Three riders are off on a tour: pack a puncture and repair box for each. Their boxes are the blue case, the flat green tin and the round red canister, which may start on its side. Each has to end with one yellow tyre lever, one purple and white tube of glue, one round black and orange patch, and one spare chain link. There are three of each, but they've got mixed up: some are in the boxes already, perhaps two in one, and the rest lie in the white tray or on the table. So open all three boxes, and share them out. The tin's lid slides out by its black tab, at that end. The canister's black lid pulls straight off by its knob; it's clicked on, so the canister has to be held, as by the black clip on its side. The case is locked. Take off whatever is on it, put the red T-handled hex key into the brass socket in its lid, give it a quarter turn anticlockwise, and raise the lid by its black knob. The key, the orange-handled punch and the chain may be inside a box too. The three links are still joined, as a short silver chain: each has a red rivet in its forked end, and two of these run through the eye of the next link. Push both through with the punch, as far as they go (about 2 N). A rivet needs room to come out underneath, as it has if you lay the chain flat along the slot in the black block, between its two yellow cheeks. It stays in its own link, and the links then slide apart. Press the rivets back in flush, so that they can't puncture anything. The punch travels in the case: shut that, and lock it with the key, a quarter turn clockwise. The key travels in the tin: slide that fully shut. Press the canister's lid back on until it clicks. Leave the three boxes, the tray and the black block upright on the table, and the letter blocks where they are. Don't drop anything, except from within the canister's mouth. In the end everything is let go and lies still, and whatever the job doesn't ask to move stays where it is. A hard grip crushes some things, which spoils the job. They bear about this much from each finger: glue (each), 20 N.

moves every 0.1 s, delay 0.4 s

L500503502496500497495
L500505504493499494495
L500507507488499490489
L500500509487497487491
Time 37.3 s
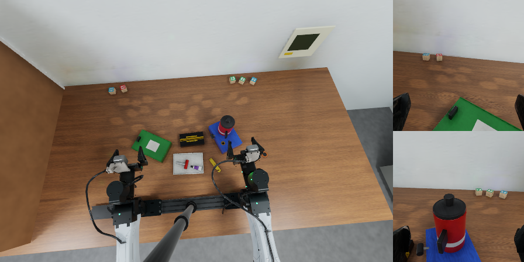C570 R547672305487507599599501513104 L425676296489506599599492512105

L500494510487496485487
L500494511486495485491
L498495511486493485487
L499495513487493485491
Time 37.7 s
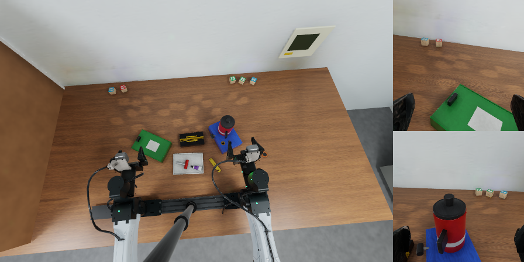C570 R547672305487507599599501513104 L425683297489523597598486514093

L498495513487492486487
L499495514487491486491
L499495515487490487487
L499494516488489487491
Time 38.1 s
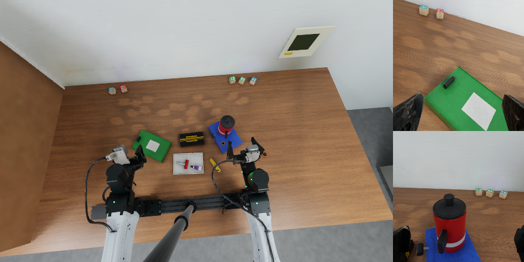C570 R547672305487507599599501513104 L425687299490545589594475523076

L498495516487489488488
L498495517487488489491
L498496518487488489487
L499497517487487490491
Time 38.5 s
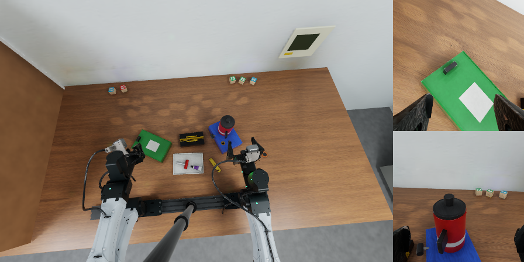C570 R547672305487507599599501513104 L426690301492563578588468535061

L499496518488487491487
L499497519488486491491
L499499519487486492488
L500500519486486493491
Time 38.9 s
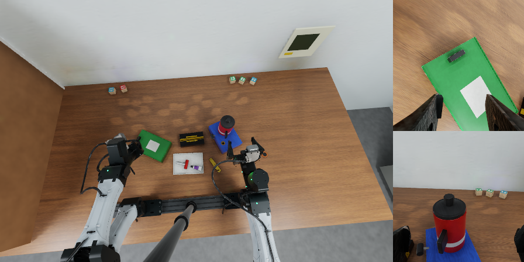C570 R547672305487507599599501513104 L426695303493582557578468554043

L500500520486486494487
L501500520486486494491
L501501520486485495488
L501503520486485495491
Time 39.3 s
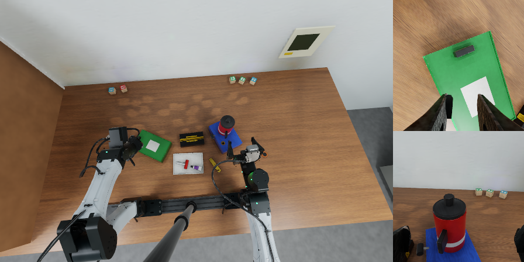C570 R547672305487507599599501513104 L426698306495592538567475570027

L501504520486485496491
L502504519486485497495
L502501516492489498500
L502502514498492499496
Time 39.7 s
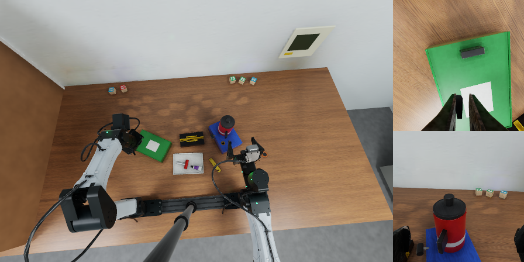C570 R547672305487507599599501513104 L426700309497598519556486581013

L502502511501495500500
L502504510500497500500
L502505509
L501506510500498500500
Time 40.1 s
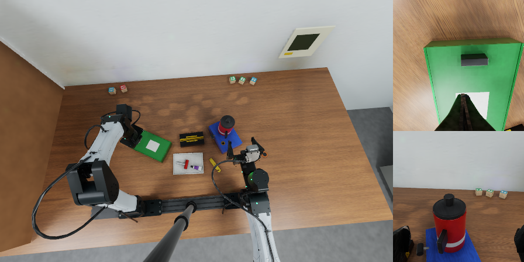C570 R547672305487507599599501513104 L426703312499600502544499590000

L501504511
L501502511
L501499511
L501498511
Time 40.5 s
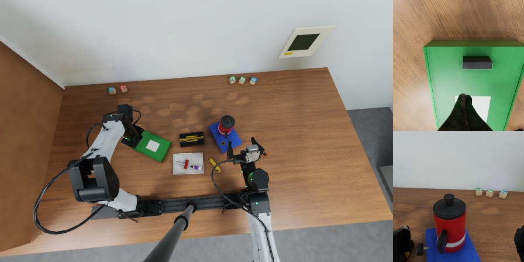C570 R547672305487507599599501513104 L426705312499600499542501591000

L501498511
L502498508
L501499504
L501499503
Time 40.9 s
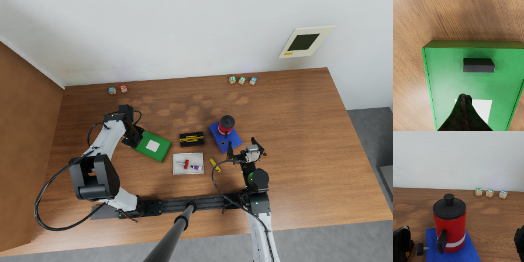C570 R547672305487507599599501513104 L426706313499600499541502591000

hold
hold
hold
hold
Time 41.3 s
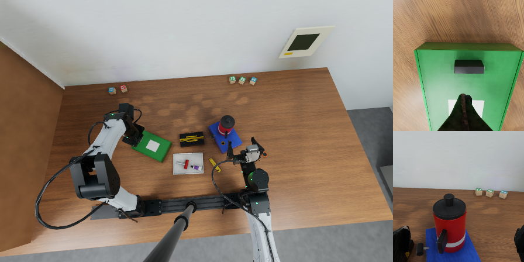C570 R547672305487507599599501513104 L426706314499600500541500591000

L500509500
L501518501
L498522499
L495524494496500499500
L489519493495500499500
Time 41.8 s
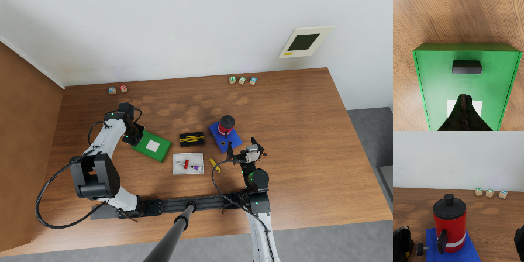C570 R547672305487507599599501513104 L426706316499600502541499591000

L485513494495501500500
L474507500496501500500
L465503507
L458500514
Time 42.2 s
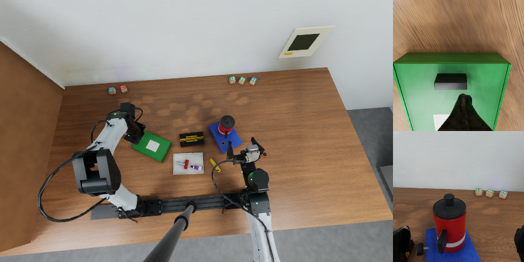C570 R547672305487507599599501513104 L426711319499600503541497591000

L457500515
L470500509
L470500509499503500500
L467500510499503500500
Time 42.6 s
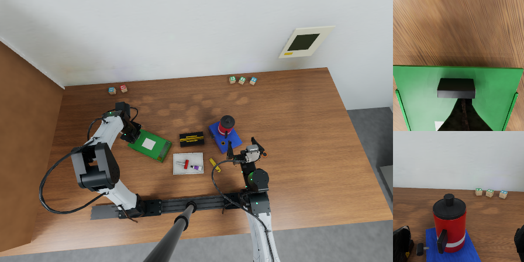C570 R547672305487507599599501513104 L416712322499600501539499592000

L471501508
L468501509
L470500509
L471501509
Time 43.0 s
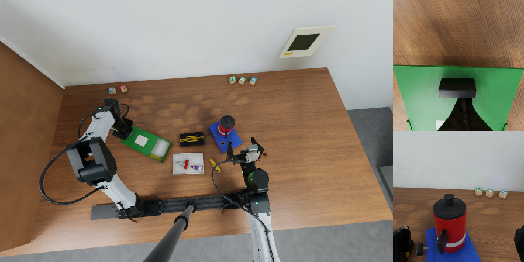C570 R547672305487507599599501513104 L407712326500600501540499592000

L473501506
L478501504
L480501503
L482501502
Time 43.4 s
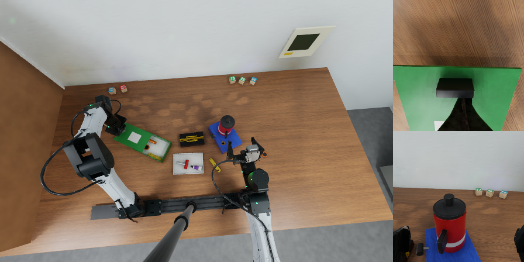C570 R547672305487507599599501513104 L397712331499600502540499592000

L484501501
L486501501
L489501499
L490501498
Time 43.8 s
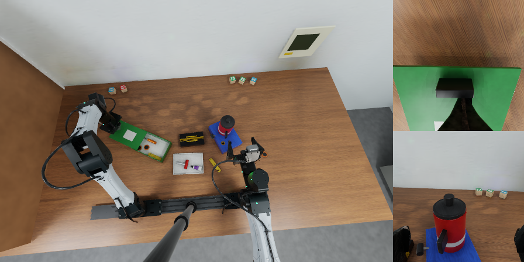C570 R547672305487507599599501513104 L392712333499600502540499592000

L489501498
L487501499
L488502498
L491502497
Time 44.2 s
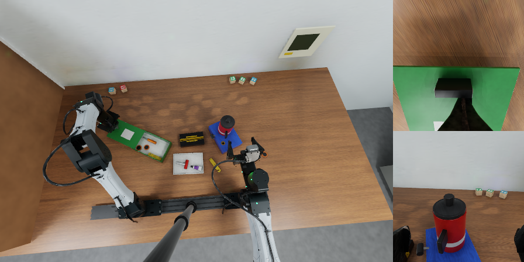C570 R547672305487507599599501513104 L389712335499600502541499591000

L493502496
L495502495
L495502495
L495502495
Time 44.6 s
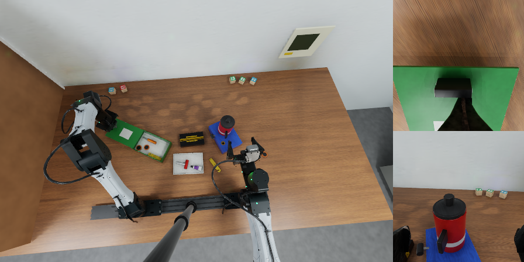C570 R547672305487507599599501513104 L387712336499600502541498591000

L495502495
L495501496
L497501497
L498500499
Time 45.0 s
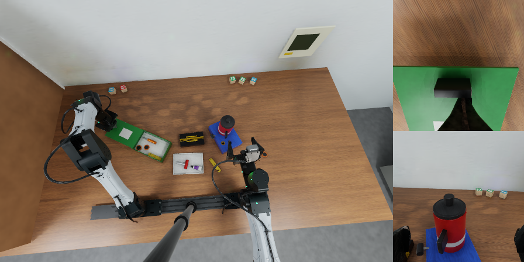C570 R547672305487507599599501513104 L387712336499600502541499591000

L498500499
L498500499
L498500499
hold
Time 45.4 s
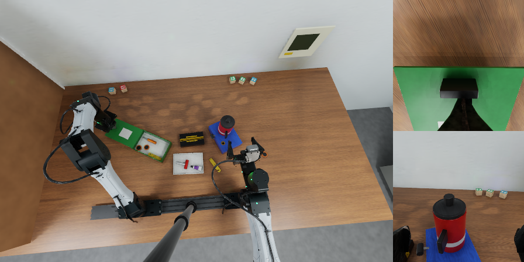C570 R547672305487507599599501513104 L386713335500600501542499591000

hold
hold
R497505501497501500491
R493509502494503500491
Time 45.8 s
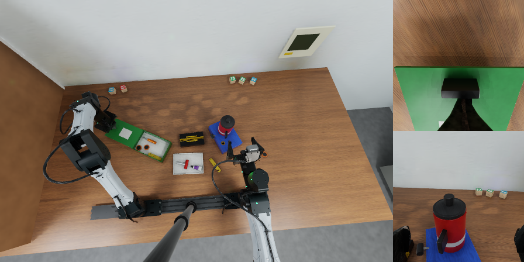C570 R547672305487507599599501513104 L386713335500600501542499591000

R489519504489506500479
R491524505486512500483
R496523506486517501473
R501518506488520501480
R506507506493519502491
R506498507497518503483
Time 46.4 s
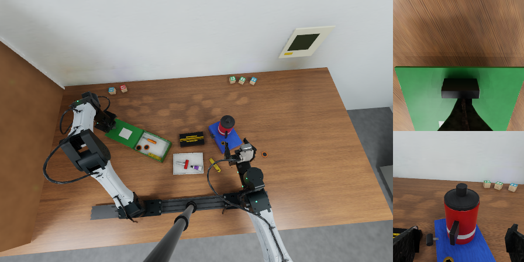C570 R539679305482519597598500518079 L386713335500600501542499591000

R503494508499515503483
R500494507499513503492
R500493507500511503500
R499490507501510504500
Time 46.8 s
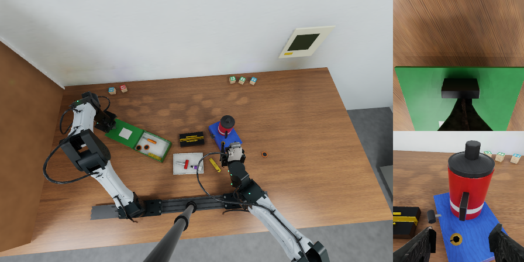C570 R537689305494536593600498507051 L386713335500600501542499591000

R499487507503508504500
R497488506503507504493
R496490506502507504493
R495491507501507503500
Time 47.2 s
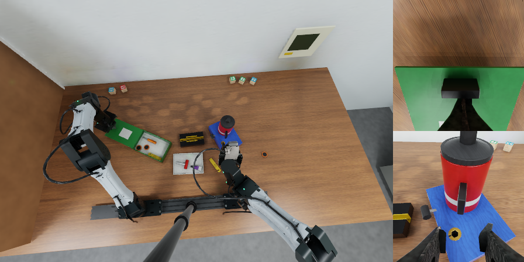C570 R536693306502542591600496499043 L386713335500600501542499591000

R496490507502506503500
R498488506503505503500
R499487505504504503500
R498486505504503503500
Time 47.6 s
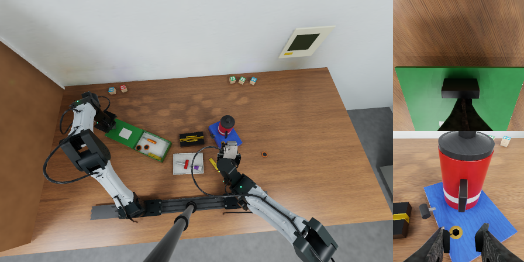C570 R535694306506544590600496495037 L386713335500600500542500591000

R498486505504503502500
R498486505504503502500
R499490504503502502500
R501495502
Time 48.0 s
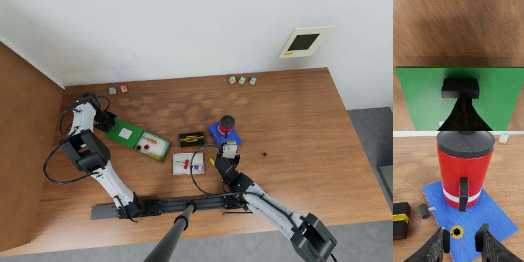C570 R535695306507545589600497494037 L386713334500600500542500591000

R500498501
hold
hold
hold
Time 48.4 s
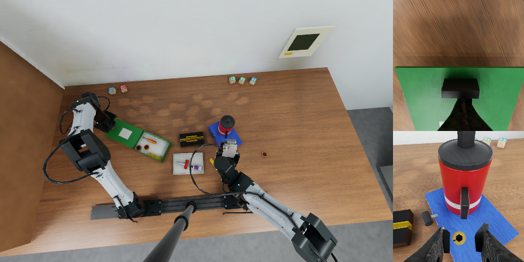C570 R535692307508542590600499492037 L386713334500600500542500591000

hold
R502503507
R503505515500501500500
R504510517
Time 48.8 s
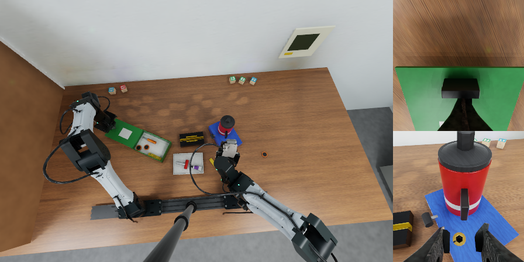C570 R535691307508542590600499491037 L386713334500600500542500591000

R502514515496498497500
R500511509497496497500
R498508509498496498500
R498507509498496498500
R500510508497497498500
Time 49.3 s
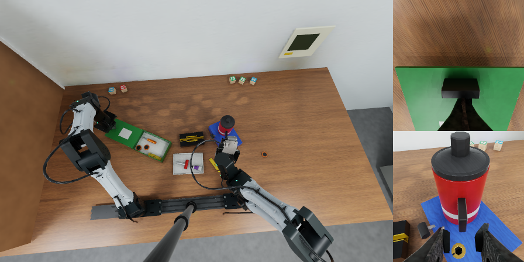C570 R536693313511541590599500487037 L386713334500600500542500591000

R499506506498497499500
R498505507498496499500
R498505508499497500500
R499506508499497499500
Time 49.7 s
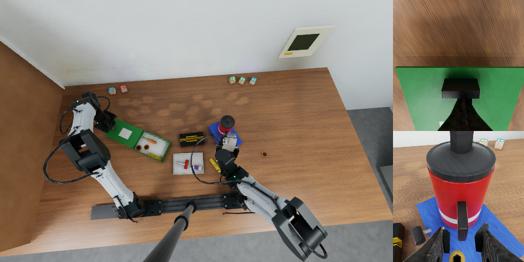C570 R536695315511542590599499488037 L386713334500600500542500591000

R499507507498497499500
R499505504498497499500
R498503502499497500500
R498502501499497500491
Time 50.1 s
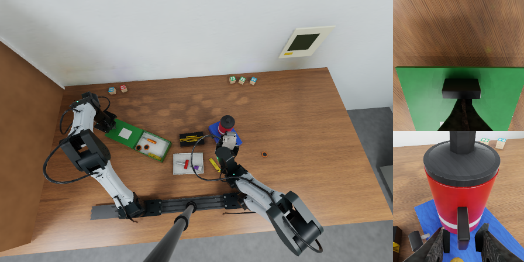C570 R536696318511542590599499488037 L386713334500600500542500591000

R499503501499497500491
R499503501499497499482
R499503500499498499482
R499504499498498499486
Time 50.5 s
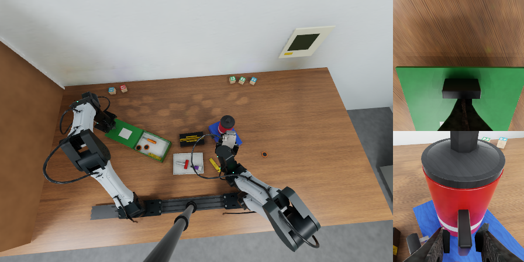C570 R536696319511542590599499489032 L386713334500600500541500591000

R500503499499499500490
R500503499499499500491
R500503499499499499495
R499503499499499499495
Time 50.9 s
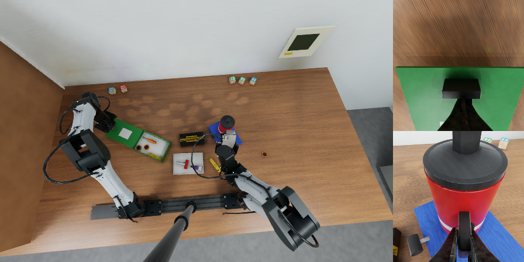C570 R536697319510542590599499490010 L386713334500600500541500591000

R500503499499499500495
R500503499
R501502499
R501502498
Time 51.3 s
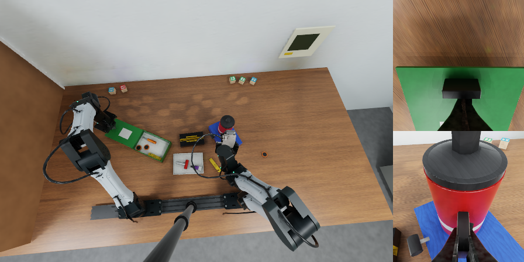C570 R536696319509542590600498490010 L386713334500600500541500591000

R500502498
R500502498
R500502498
R501502498
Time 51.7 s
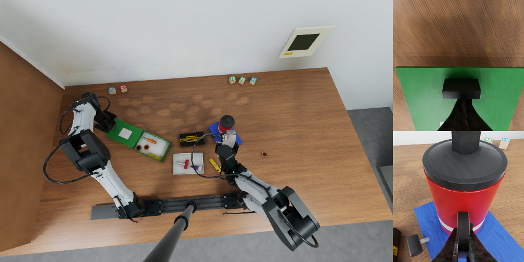C570 R536696319509542590600499491010 L386713334500600500541500591000

R501502498
R500502498
R500502498
R500502499
R500502499
R500498501
R500495503
R499481505
R498467508
R490462514501497500491
R481461522501493501491
R471466530502487503491
R465471534502484504491
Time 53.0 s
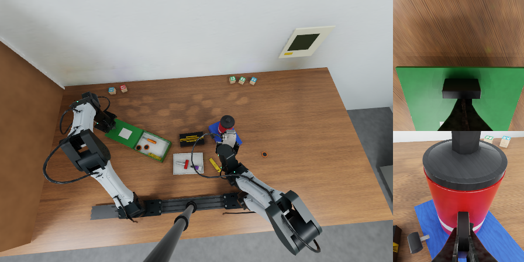C570 R536695318509547588600496492010 L386713334500600500541500591000

R462480533501482503491
R461482533502480503491
R460482534503479504491
R460483533504478503491
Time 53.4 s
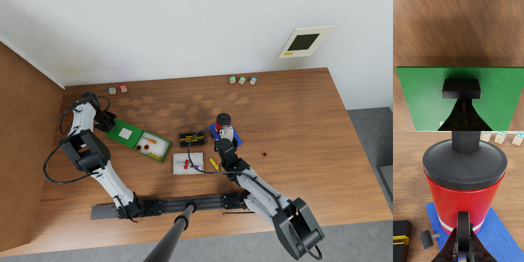C570 R530693322499554584600495504010 L386713334500600500541500591000

R459485532504478504491
R457485532505477504491
R458485532506477505491
R458485531507477505491
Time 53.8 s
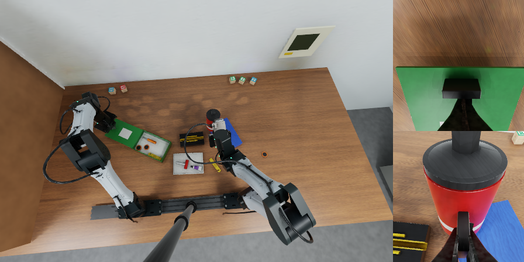C570 R520695329483558579597497523010 L386713334500600500541500591000

R458485531509477505491
R458480534511477506491
R459478535513478507491
R460479534514479507491
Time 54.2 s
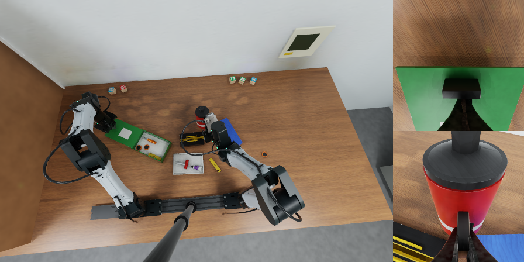C570 R509698334464560571589500545010 L386713334500600500541500591000

R470478526512485506491
R474482524511487506491
R476483525512488506491
R476485527512489506491
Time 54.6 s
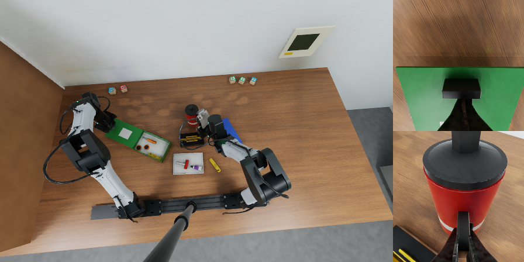C570 R498700341446555564577502563010 L386713334500600500541500591000

R482484521510492505491
R487485518509495504491
R491485518509497504491
R493486518509499504491
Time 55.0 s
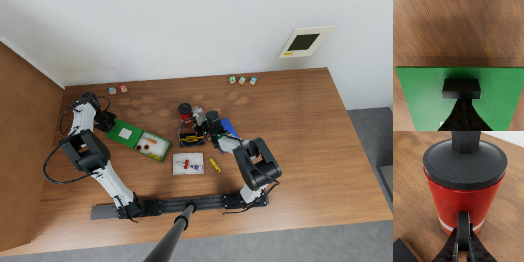C570 R491702344436550558569503573010 L386713334500600500541500591000

R495488517508500503491
R495488517507500503491
R496490516507500503491
R496491516507500503491
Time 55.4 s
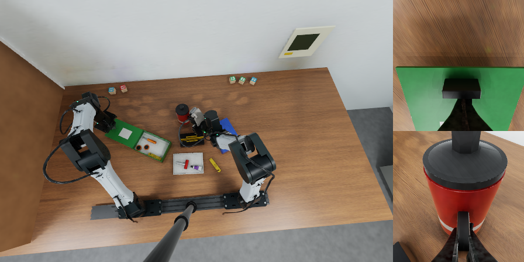C570 R489704344433549556565503576010 L386713334500600500541500591000

R496488515507500503491
R496486514507500502491
R496484514506501502491
R496484514506501502491
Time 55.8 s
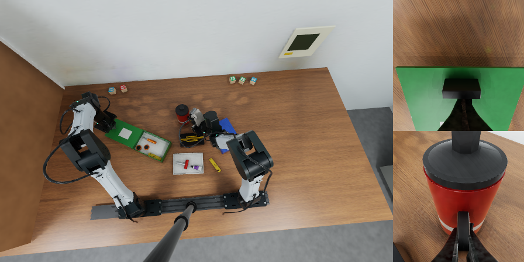C570 R489707345432547556565502576010 L386713334500600500541500591000

R496484514506501502491
R497484514506501502491
R497485514506501502491
R498488511505501502491
R500494506
R501500503
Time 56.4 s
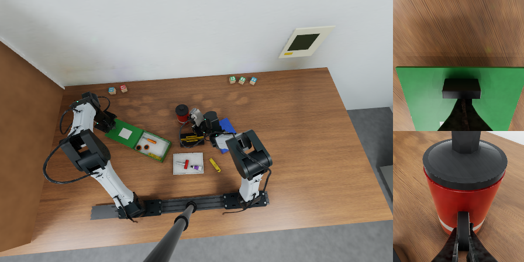C570 R489706345432546557565501576010 L386713334500600500541500591000

R501501502
hold
R501499501
R501498501
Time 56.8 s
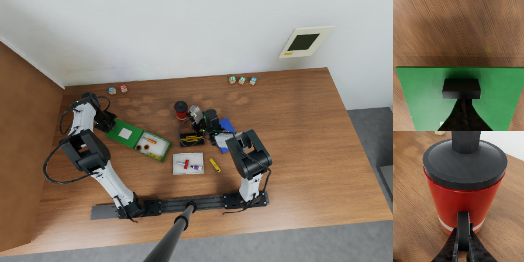C570 R488703348431543559565500576010 L386713334500600500541500591000

hold
hold
hold
R501503500
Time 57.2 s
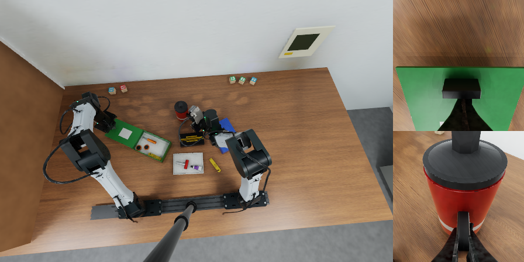C570 R488703348431543559565499576010 L386713334500600500541500591000

R502507499
R503511499
R503515497
R502516496498499500491
R502513495
R501514494
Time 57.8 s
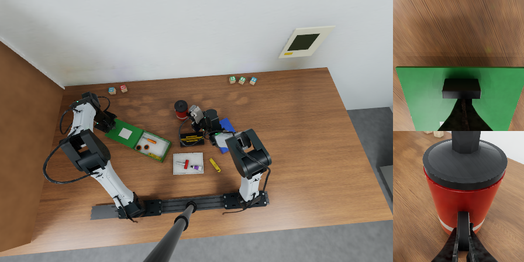C570 R488703349431541560565498576010 L386713334500600500541500591000

R500514494
R500513493
R500512493
R500508493
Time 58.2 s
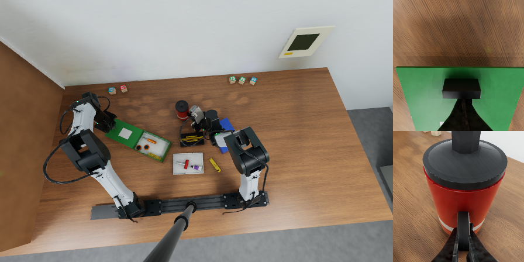C570 R489705350432540561566498575010 L386713334500600500541500591000

R500507493
R500508493
R500508493
R500507493
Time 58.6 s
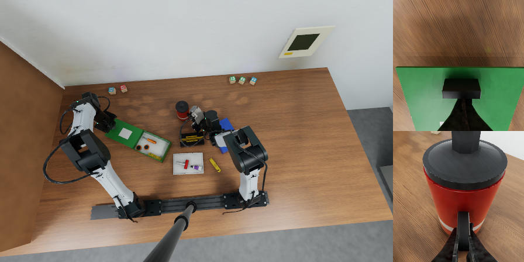C570 R489707350432540561566498575010 L386713334500600500541500591000

R500507493
R500505494
R499504496
R499502498
R499501498
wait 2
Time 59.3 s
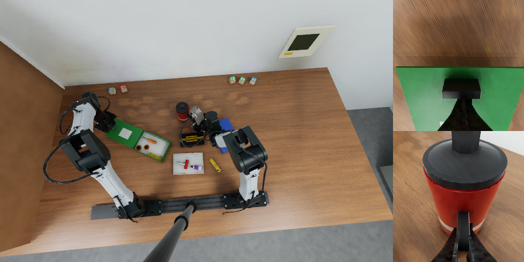C570 R489708349431542560565499576010 L386713334500600500541500591000

L505496498
L510492496
L516480497500502500514
L518466501502505500505
L528467507504512499500
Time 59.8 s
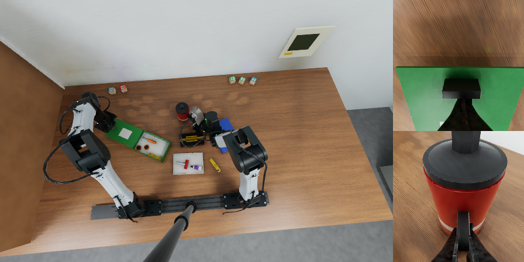C570 R489708348431541559565499576010 L386713334500600500541500591000

L533471515508519499500
L537475516509524498508
L540479512508527496508
L541483509507528496507
